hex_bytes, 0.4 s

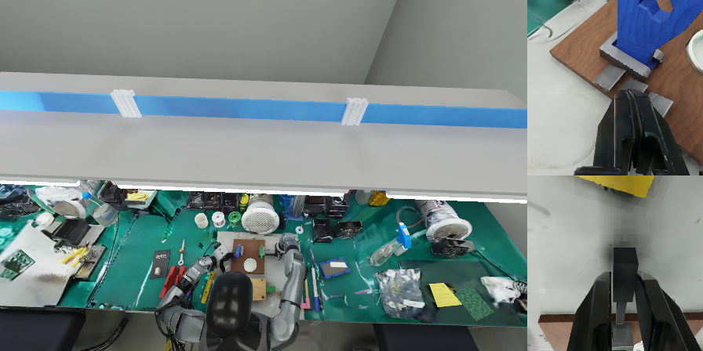R 94 1069 385, -18 98 -2, -1 -2 -100, 14. L -136 1065 377, 68 56 47, 57 0 -82, 0. Camera 1090, 2 76 64, 100 -2 0

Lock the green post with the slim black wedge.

7FA80680081380F801FFF800800800800800800FFF
